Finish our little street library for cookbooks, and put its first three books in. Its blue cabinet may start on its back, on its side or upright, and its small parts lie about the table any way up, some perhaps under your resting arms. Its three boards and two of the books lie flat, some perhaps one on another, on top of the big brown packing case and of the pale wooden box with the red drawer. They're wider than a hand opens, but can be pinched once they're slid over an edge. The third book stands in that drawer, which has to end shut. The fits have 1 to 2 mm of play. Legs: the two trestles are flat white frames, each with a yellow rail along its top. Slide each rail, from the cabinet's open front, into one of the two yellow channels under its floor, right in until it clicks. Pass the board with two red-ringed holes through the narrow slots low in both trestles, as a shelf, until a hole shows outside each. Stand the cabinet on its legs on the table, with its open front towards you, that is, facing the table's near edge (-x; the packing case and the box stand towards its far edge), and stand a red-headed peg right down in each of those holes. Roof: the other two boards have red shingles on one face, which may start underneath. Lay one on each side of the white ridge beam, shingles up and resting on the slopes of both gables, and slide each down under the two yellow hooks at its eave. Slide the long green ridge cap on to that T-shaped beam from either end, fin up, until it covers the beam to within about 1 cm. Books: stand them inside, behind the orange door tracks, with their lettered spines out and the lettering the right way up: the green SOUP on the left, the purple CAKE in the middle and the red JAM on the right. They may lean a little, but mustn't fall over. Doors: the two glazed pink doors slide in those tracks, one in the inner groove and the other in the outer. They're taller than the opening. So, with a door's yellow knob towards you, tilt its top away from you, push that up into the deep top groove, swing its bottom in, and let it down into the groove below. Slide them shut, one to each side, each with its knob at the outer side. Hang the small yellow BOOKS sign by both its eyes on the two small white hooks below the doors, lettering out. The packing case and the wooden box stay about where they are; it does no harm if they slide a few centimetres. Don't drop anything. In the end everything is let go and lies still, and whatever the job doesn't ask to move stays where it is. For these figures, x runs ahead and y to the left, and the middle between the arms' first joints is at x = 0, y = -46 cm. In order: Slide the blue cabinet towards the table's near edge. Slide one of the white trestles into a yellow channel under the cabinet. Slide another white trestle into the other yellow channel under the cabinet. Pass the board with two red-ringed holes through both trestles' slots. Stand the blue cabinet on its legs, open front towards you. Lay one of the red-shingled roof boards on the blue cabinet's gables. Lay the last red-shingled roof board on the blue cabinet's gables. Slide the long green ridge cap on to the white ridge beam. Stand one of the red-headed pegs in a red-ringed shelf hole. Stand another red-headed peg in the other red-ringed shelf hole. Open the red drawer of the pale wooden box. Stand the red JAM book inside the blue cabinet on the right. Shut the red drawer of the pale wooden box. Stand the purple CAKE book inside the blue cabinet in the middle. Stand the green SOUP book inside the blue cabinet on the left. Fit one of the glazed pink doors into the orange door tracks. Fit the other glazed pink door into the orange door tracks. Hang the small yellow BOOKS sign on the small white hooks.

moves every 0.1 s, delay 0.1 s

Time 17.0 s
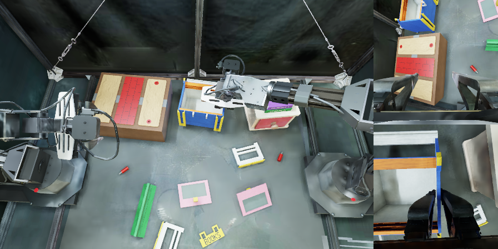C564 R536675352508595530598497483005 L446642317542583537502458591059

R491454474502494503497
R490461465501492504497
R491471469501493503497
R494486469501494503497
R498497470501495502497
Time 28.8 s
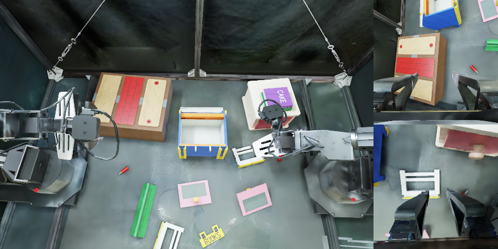C564 R568684317492596528596501526028 L446642317542583537502458591059

R501502500
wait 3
R501505500
R500507500
R500509500
R500510500
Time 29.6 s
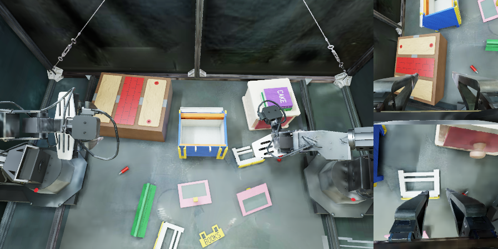C564 R568686317492596528597500526028 L446642317542583537502458591059

R501510500
R501510500
R501509500
R500509500
R501510499
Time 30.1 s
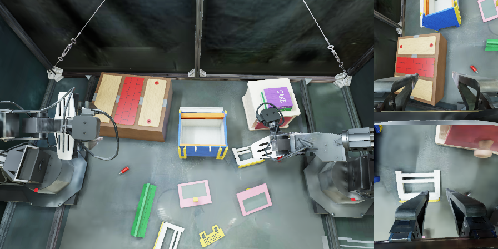C564 R568690317492596528597501526028 L446642317542583537502458591059

R501510499
R501510500
R501510500
R500509500
R501510499
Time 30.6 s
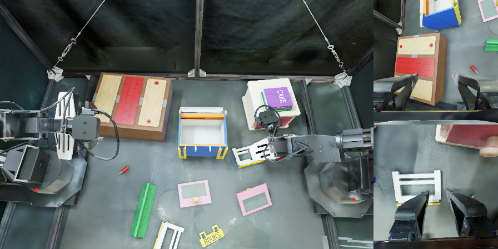C564 R568694317492596528597501526028 L446642317542583537502458591059

R501510500
R502510499
R501508499
R501507499
R501508499
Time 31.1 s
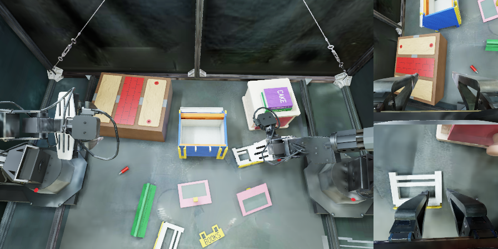C564 R567696317492596528597501526028 L446642317542583537502458591059

R502509500
R502509500
R502506499
R502504499
R500500500500500500500
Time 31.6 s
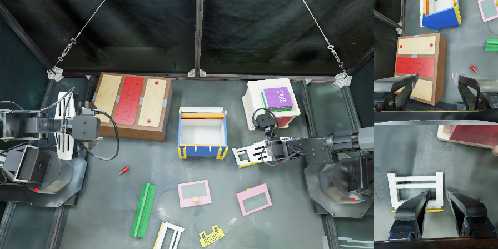C564 R567698317491596528597501526029 L446642317542583537502458591059

hold
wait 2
R501501500500500500472
R501501500500500500472
R501501500500500500485
R500500499500500500490
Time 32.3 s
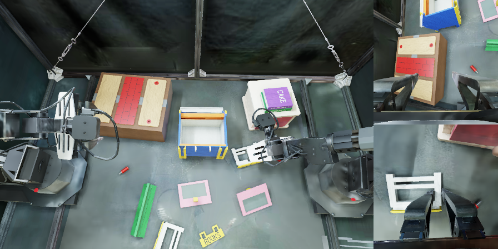C564 R567698317491596528597501526011 L446642317542583537502458591059

R500500499500500500490
R501500499500500500490
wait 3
R501486500500501500490
R501472499499502500490
R504465496495512501490
R504465494492522502490
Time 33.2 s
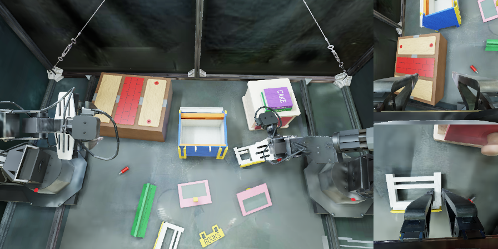C564 R569692317494596527598501521011 L446642317542583537502458591059

R507470490488530502490
R508474486486533502490
R508476482483534502490
R508476479482534501490
R507476476480534501490
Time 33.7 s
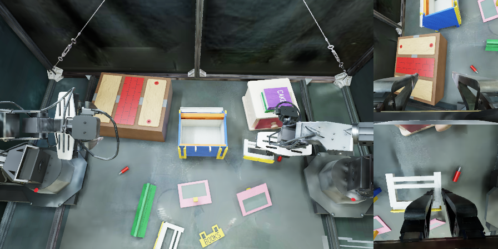C564 R574682310502600506596500471011 L446642317542583537502458591059

R505476474480533501490
R502475472478532501490
R500474470477531501490
R496473470475530501490
R492472470474529502490
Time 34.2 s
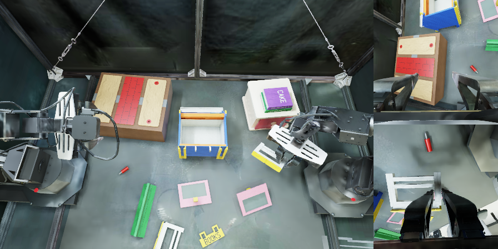C564 R577673297497596473570483430011 L446642317542583537502458591059

R488470470473528502490
R485469471472527503490
R480467474470526504490
R478468476469525504490
R475467480469525505490
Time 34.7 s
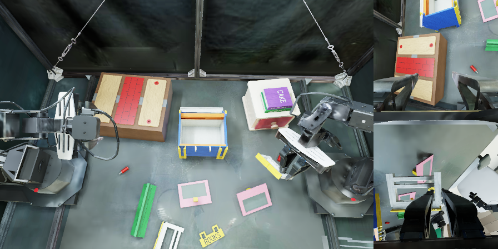C564 R570661285475577442538453420011 L446642317542583537502458591059

R472466483469524506490
R468464491468525507490
R465464497468525507490
R463465504467525507490
R462468510468524507490
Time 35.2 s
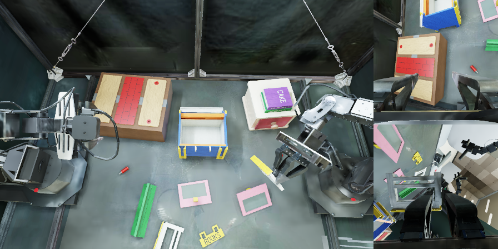C564 R557646282443543430517423439011 L446642317542583537502458591059

R461473519468525506490
R460476524468526505490
R461484531468528503490
R461490534468528501490
R463503535468527498490
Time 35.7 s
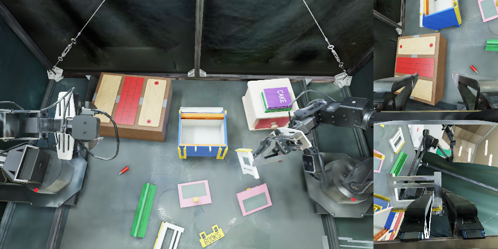C564 R540638293415509448506404474011 L446642317542583537502458591059

R464513534469526495490
R477511523479517496490
R489505510489508498490
R497499502496502500490
hold
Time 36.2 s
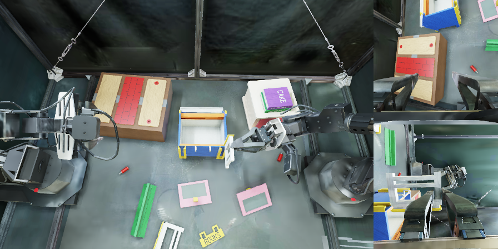C564 R532642302406502467498400498011 L446642317542583537502458591059

R499499499
R499499499
R499499498
R499499499
R499499498
R499498498
R499498498
R499498498
R499498498
R499498498
R499498498
R499498498
R500498498
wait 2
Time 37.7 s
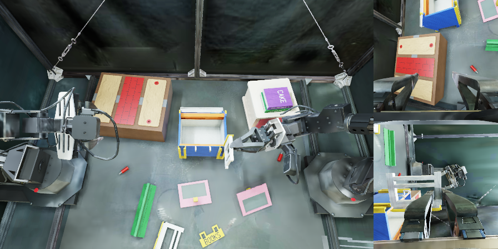C564 R532642302406502467498400499011 L446642317542583537502458591059

hold
R498502500
R497504500499499500490
R497505501
R498502501
hold
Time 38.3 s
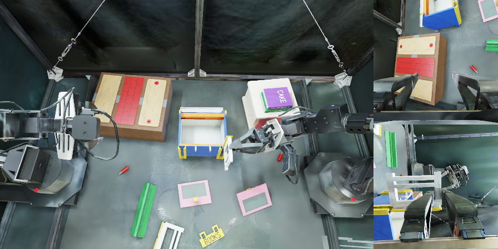C564 R531644302406502466498400502011 L446642317542583537502458591059

R499499501
R499498501
R499498501
R499498501
R499498501
R499498501
R499498501
R499498501
R499498501
R499498501
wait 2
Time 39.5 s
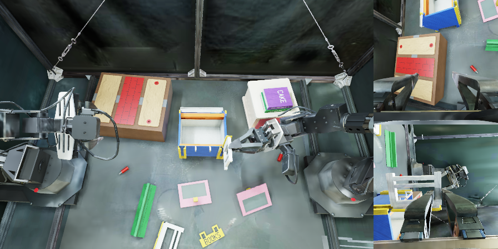C564 R531643302406501466498400500011 L446642317542583537502458591059

hold
R499501501
R499502502
R499502502
R499502501
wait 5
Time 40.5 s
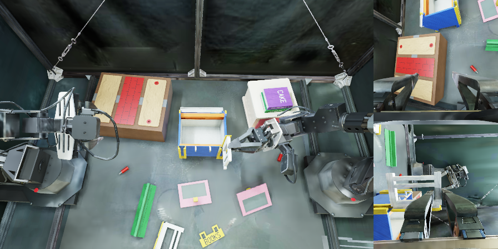C564 R530644302406502467498400500011 L446642317542583537502458591059

hold
hold
R500503501
R500506501
R500507501
R501508501
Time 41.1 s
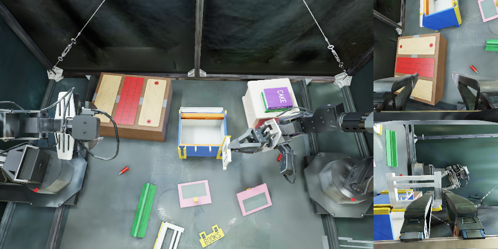C564 R530645302406501466499400500011 L446642317542583537502458591059

R501508500
R501508500
R501510500
R502512500
R502511499
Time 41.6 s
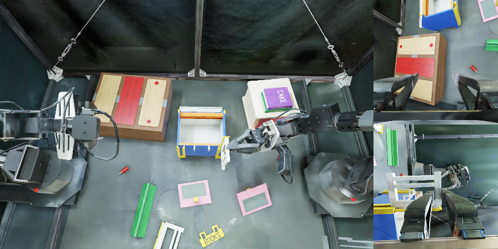C564 R530647303406501466500400500011 L446642317542583537502458591059

R503511499
R503511499
R503510499
R503511498
R503511498
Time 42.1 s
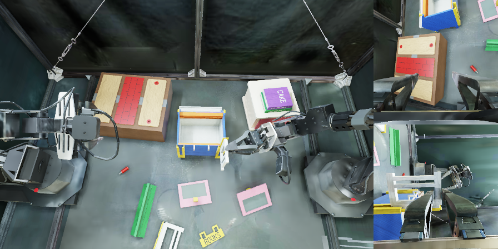C564 R530650303406501466500400499011 L446642317542583537502458591059

R503510498
R503511498
R503511498
R503510498
R503510498
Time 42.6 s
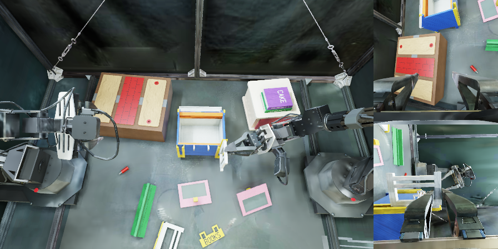C564 R529653303406500466500400500011 L446642317542583537502458591059

R503511498
R503511497
R504511497
R503511497
R504510497
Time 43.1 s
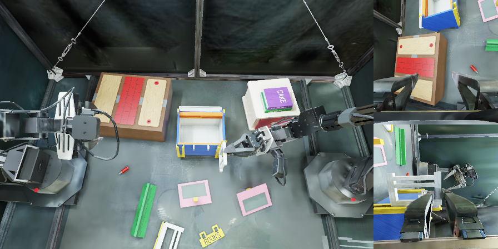C564 R529656303406500466500400500011 L446642317542583537502458591059

R503509497
R503510497
R503510497
R504510498
R504512497
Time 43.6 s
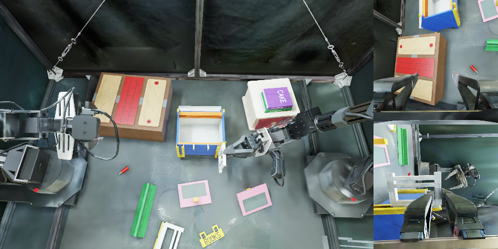C564 R529659303406500466500400500011 L446642317542583537502458591059

R504511496
R504511497
R504512497
R503512497
R503512497
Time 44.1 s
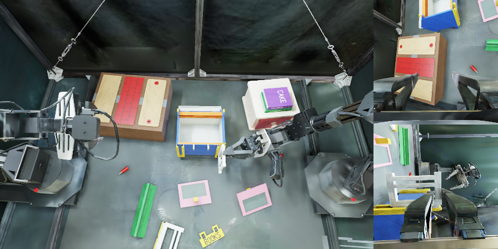C564 R529662303406499467501400500011 L446642317542583537502458591059

R504512496
R504510496
R504510496
R503510496
R503510496
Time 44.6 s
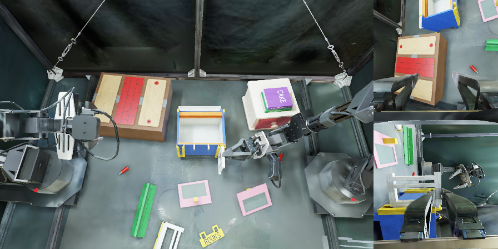C564 R529666304406500467500400500011 L446642317542583537502458591059

R503510496
R503510496
R503509496
R503506496
R502502496
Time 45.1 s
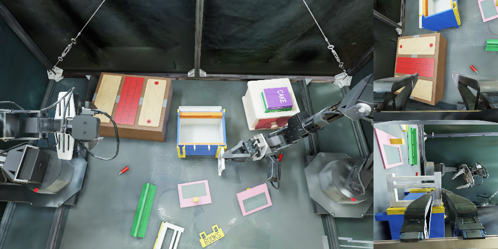C564 R530669303406501467499400500011 L446642317542583537502458591059

R502501496
R502501496
R502501496
R502501496
R502502497
R502501497
R502501497
R502501497
R502501497
R501500497
R501501497
R502501497
R501500497
R501500497
R501501497
R502501497
R502501497
R502501497
R502501497
R501500497
R502501497
R501501497
R501500497
R502501497499500499514
R501501497499500499512
R501501498499500499509
R502501498
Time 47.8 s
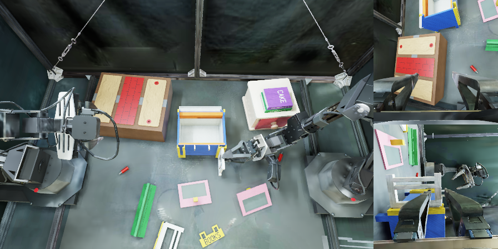C564 R530670303406501467499400500022 L446642317542583537502458591059

R502500499
R502500499
R502500499
R502500499
R502500499
R502500499
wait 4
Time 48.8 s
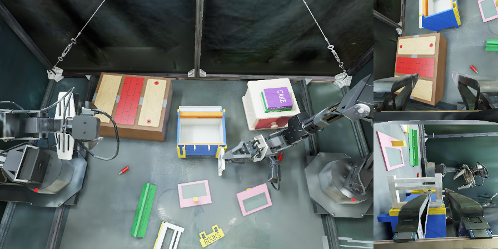C564 R530670302406501467498400501022 L446642317542583537502458591059

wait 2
R513500505 L508507490499501503500
R526500510 L515515481497501505500
R532498512497500498500 L526523467495503508496
R531495509494499497500 L533527459494504510500
R518488491485496492500 L538531453493505511494
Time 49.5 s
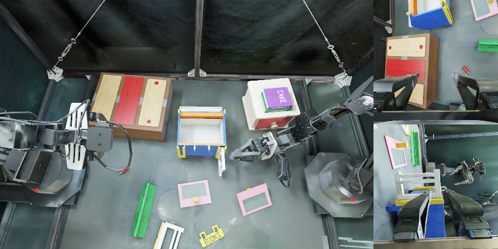C564 R539669305406502466496400505022 L453649307534588532507463593056

R506483477477494488500 L540533451492504511500
R499479467473492485500 L540533450491504511495
R496478463471491484500 L540533449491504511500
R496478464471492483500 L540532448491504511495
R495478465471492483500 L540531448490503511500
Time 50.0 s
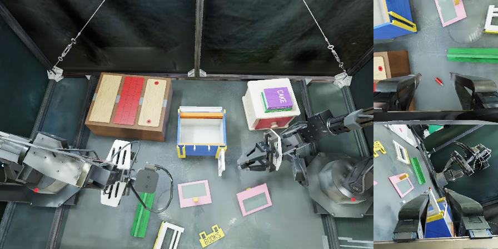C564 R540661293410505456475413542022 L467664288519596521519476595049

R496487478482495490500 L540531448490503511500
R498495491493498496500 L540530449490504510500
R498499501 L537526452491504509500
R497500503 L536521455492504508500
R497500503 L531514461493503506500
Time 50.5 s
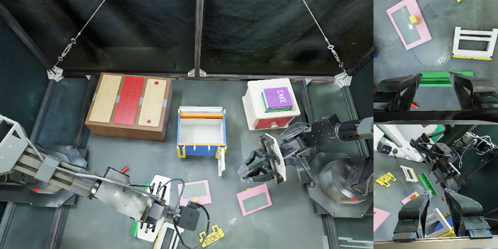C564 R539656286414505450463426557022 L485681265500600507526493596047

R497500503 L528509466493503504500
R498501503 L518503477495502502500
R498500503 L510499485497502501500
R498501502 L502496493
R498501503 L498495496499501500500
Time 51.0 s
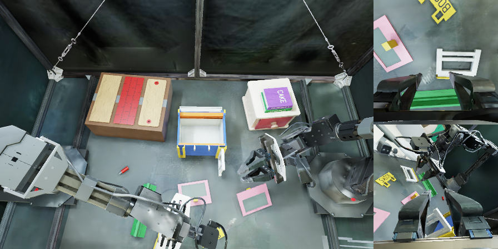C564 R539656286414505450463427557022 L492688257493600503528499596047

R498501503 L498493497
R498501503 L499493497
R498501502 L499492497
R498501503 L499492497
R498501503 L500491497
R498501502 L500491497
R498501502 L500491497
R498501502 L500491497
R498501502 L500491497
R498501503 L500492497
R498501502 L500492498
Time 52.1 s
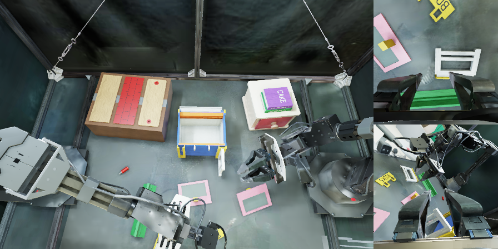C564 R539657286414505450463427557022 L491688257492600503528500596047

R498500502 L501494499
R498499502 L500496500
R498499502 L500497500
R498499502 L500498500
R499499502 L500498500
R498499502 L500498500
R498499502 L500498500
R499499502 L500498500
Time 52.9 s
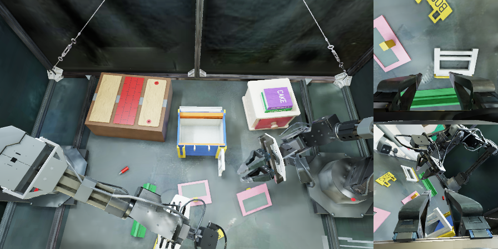C564 R539657286414505450463427557022 L491686256493600502529500596047

R499499502
R499499502
R499499502
R499499502
R498499501
R498499501
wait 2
L500503500
L500506500
L501507500
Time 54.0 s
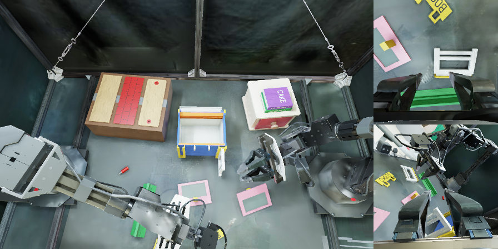C564 R539657286414505450463427557022 L491686256494600502529500596047

L500509501
L500512501
L499514500
L499513501
L499513501
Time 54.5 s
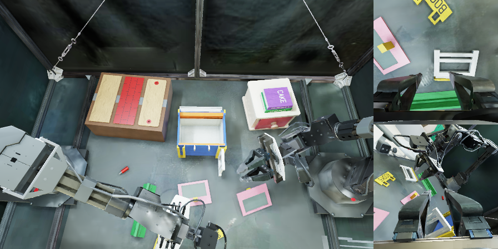C564 R539657286413505450463427557022 L492688256495600501529500596047

L499513501
L498515501
L498515501
L498515501
L498516501
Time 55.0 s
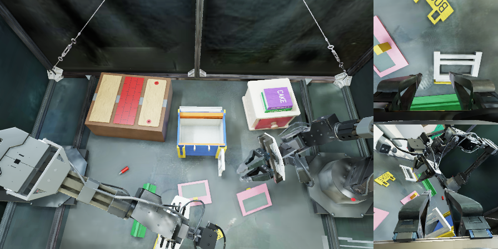C564 R539657286413505450463427557022 L492692256495600501529500596046

L499513501
L499513501
L499514501
L498515501
L498513502
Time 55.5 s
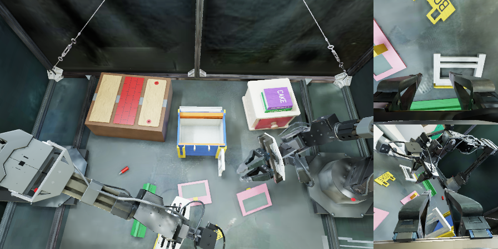C564 R539657286413505450463427557022 L492695256495600501529500596046

L498512502
L498512501
L498513501
L499513501
L498511501
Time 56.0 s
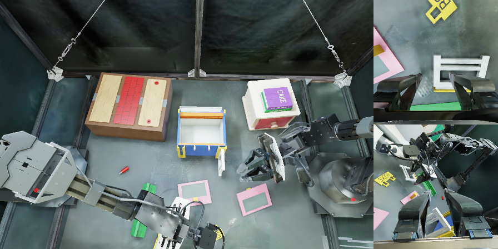C564 R539657286413505450463427557022 L492698256495600501529500596046

L498509501
L498507501
L498507501
L498507501
L498506501
L498506502
L498506501
L498505501
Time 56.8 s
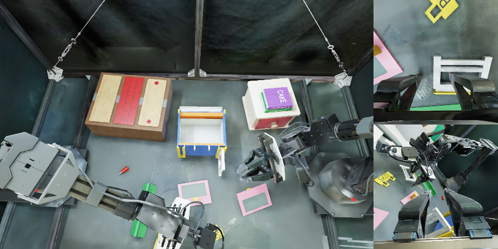C564 R539657286413505450463427557022 L492699256495600502529500596046

L499504501
L499504501
L499504501
L499504501
L499504501
L499504501
L499504501
L499504501
L499504501
L499504501
L499504501
L499504501
L500500500500500500500
L500500500
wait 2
L500500500500500500460
L500499500500500500460
L500499500500500500467
L500499500500500500487
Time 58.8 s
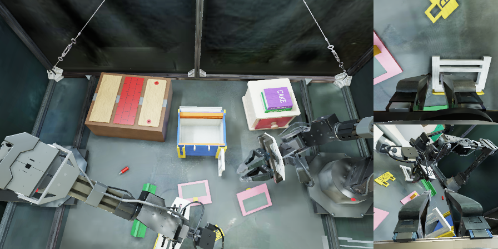C564 R539657286413505450463427557022 L491699256495600502529500596012

L500499500500500500489
L500499500500500500489
L500499500500500500489
hold
R500494494508495505500 L501485500
R500489488515489509500 L501472500
R501484482522484514500 L508456504499501496490
R502483478526481516500 L515447507499503492490
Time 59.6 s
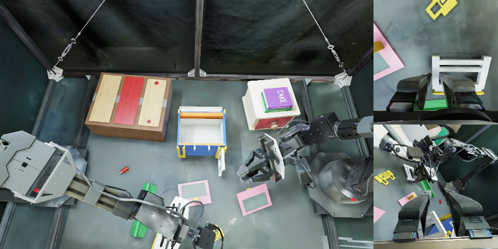C564 R539654283418506442465416541022 L491693256493600502530500596011

R504483478528481518500 L522443520500504485490
R504484479529481519500 L527441533501505480490
R505488482529481519500 L529443547503506475490
R506490485529481519500 L526448554505507474490
R506493487529482519500 L523452558508510471490
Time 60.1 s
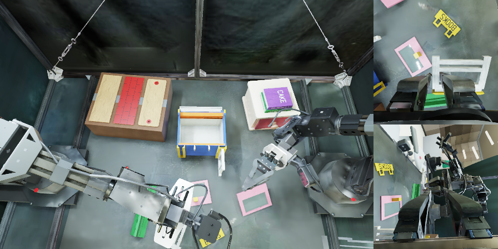C564 R540649276434515426482402496022 L500671266519598503538490592011

R506494489529482519500 L520454559510512470490
R506495491529482520500 L515456557513514469490
R505496494528481521500 L511459554515514469490
R505498497528481521500 L506462546516516470490
R504498498528482520500 L502466539517517472490
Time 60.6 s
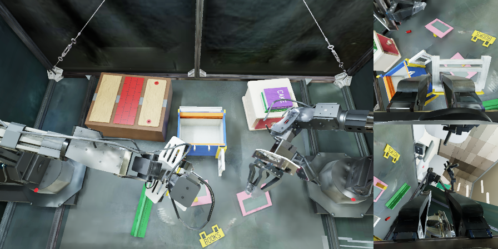C564 R543647272451534420522416451022 L507649291565575509545452575011

R504499500528482520500 L497472530518517474490
R503499502527481521500 L494475524519517474490
R502501505527480521500 L491481514520518475490
R501501506527480521500 L488484509521518476490
R500501508527479521500 L486490502521518476490
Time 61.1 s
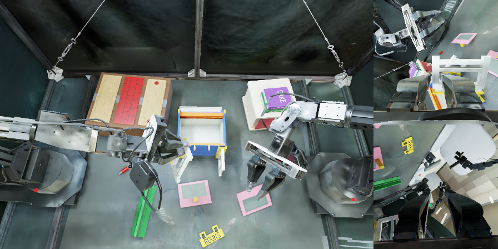C564 R545648273461552424556448436022 L504638300590544504538419546012

R499501510527479521500 L485494498521516476490
R498500512526478521500 L486500500518511476490
R496500513526478521500 L488505502516507477490
R495500515526478520500 L497518514515498482490
R494500516527477520500 L504529524513491487490
